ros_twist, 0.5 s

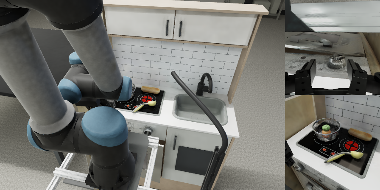R 228 116 29, 7 -16 -99, 0 99 -16, 45. Camera -345 -182 632, 77 17 -62, 22 -98 0

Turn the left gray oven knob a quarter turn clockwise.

twist: {linear: {x: 0.022, y: 0.007, z: -0.123}, angular: {x: 0.01, y: -0.01, z: 0.00}}
gripper: {position: 0.045}
